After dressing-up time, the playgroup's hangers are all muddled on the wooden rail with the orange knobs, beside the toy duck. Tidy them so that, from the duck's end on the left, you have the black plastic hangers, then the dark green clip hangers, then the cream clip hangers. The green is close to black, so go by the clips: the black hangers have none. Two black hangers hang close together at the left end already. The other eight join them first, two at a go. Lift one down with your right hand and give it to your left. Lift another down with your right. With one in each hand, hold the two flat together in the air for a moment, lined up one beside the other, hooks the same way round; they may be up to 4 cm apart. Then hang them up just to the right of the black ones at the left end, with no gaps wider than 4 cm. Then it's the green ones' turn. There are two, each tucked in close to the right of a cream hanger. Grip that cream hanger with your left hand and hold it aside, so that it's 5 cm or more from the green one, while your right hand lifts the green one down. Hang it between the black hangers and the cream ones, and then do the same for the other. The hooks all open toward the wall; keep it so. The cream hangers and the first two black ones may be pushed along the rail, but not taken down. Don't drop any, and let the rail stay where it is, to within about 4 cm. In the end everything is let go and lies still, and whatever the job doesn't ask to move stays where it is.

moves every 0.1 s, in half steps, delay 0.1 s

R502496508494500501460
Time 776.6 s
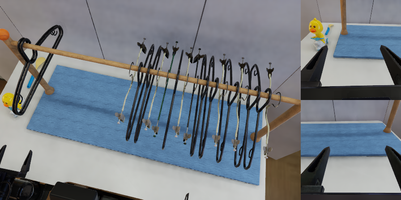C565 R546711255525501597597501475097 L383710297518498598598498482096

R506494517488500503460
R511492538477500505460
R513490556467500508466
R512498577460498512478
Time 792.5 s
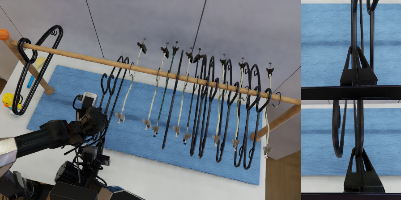C565 R457720309522525594597501477004 L455702333517565574597500477004

R497502497
hold
hold
hold
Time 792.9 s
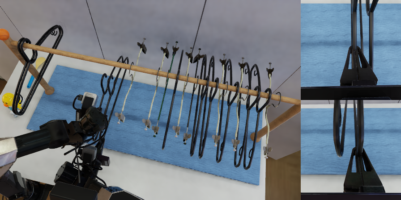C565 R457720309523525594597500477004 L455702333517565574597500477004

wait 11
L483492498
L468482495
L434462491
L408448485
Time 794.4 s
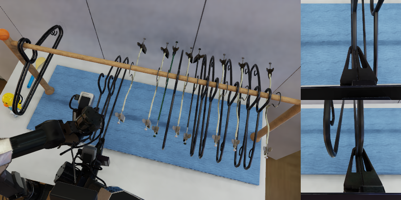C565 R457720309523525594597501477004 L451701333518566573597501476004

L389438483
L383432484
L381430493
L380428504
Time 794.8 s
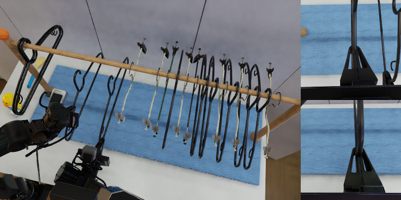C565 R457720309523525594597501477004 L431690330518566573597501475004

L384426513501496496497
L387424518501494496497
L408422520501492498497
L426420517503494497497
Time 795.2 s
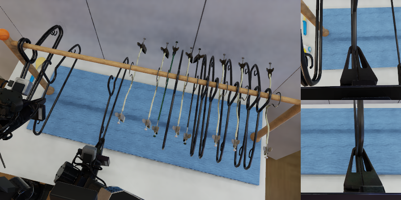C565 R457720309523525594597501477004 L410677332518567572597500475004

L450430524
L460444530
L485472542
L502494551
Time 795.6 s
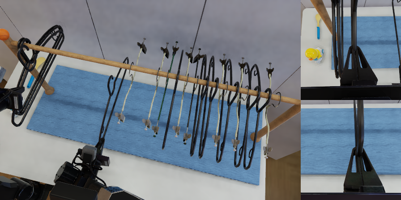C565 R457720309523525594597501477004 L400663336519564574597499476004

L512512551
L512518551
L508528535
L505538523
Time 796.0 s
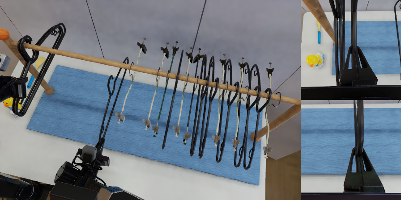C565 R457720309523525594597501477004 L402665345518565574597500477004

L501544506
L500538498
L499520496
L499508496
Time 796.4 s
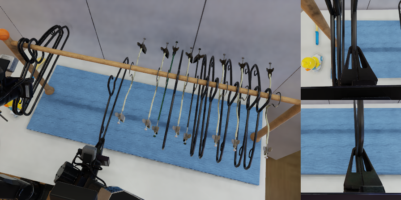C565 R457720309523525594597501477004 L402672347518565574597500477004

L500504498
hold
hold
L500502500498500500514
L500502500499500502514
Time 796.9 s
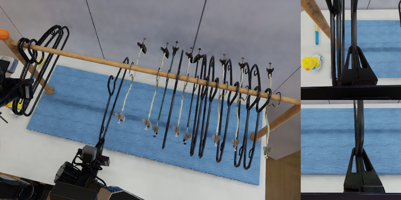C565 R457720309523525594597501477004 L402672347518565574597500477005

L500502500498500500510
hold
hold
hold
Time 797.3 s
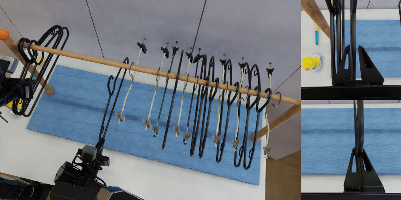C565 R457720309523525594597501477004 L402672347518566573597500477016

hold
L497488488
L494478475
L506468464502500500512
L519466457504500499512
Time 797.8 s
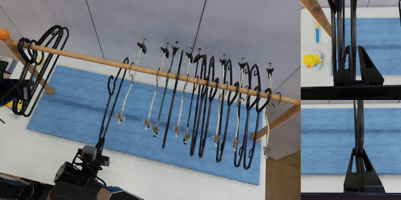C565 R457720309523525594597501477004 L402670344517567572597500477019

L554490459504502499506
L580516463
L602550464499506502500
L607570465499506502500
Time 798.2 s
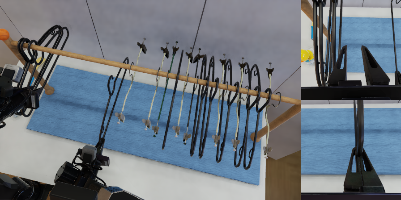C565 R457720309523525594597501477004 L414671336516565574598500480027

L613576465499506502500
L615572467499506502500
L620566468499506502500
L622566469497506503500
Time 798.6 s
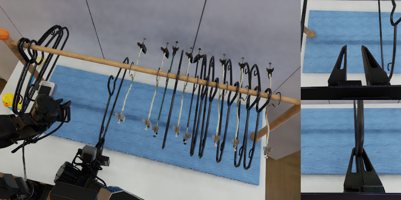C565 R457720309523525594597501477004 L435684330517565574598499479027

L618564470497504503500
L613560474
L586544480
L562532485
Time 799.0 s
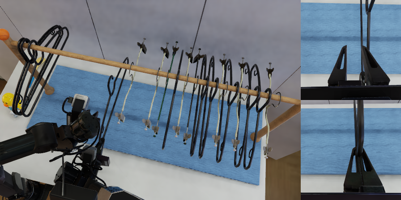C565 R457720309523525594597501477004 L453693325517566573597500478027

L532516495
L512504499
L504500499
hold
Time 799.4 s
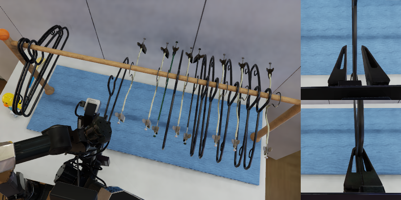C565 R457720309523525594597501477004 L459696324517567573597501477027

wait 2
L503504505
L505510513502502500500
L506520525
L506530534502500500500
L505528532
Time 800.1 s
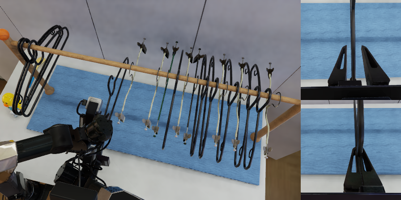C565 R457720309523525594597501477004 L461698328519565574597499476027

L504526524
L501514514500500500473
L499508506500500500473
L498504500500500502486
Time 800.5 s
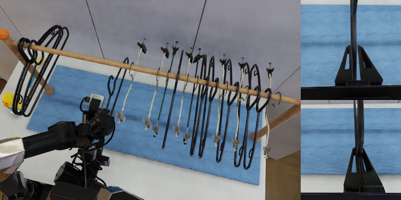C565 R457720309523525594597501477004 L462701331518565574597499477009

hold
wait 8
R500500500500502500525
R500500500500502500525
R498500500500500500517
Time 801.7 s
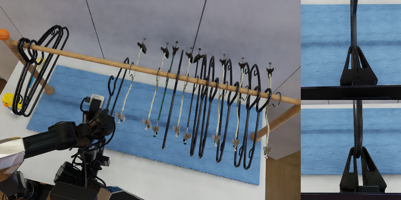C565 R457720309523525594597501476018 L461702331518565574597500476004

hold
hold
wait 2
R500516500
R500530498
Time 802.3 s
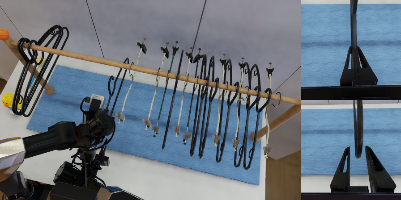C565 R456720309523525594597501476028 L461702331518565574597500476004

R521536491 L485490499
R538532487 L468482495
R560504478496500501500 L434462491
R572474473492500502500 L409446487
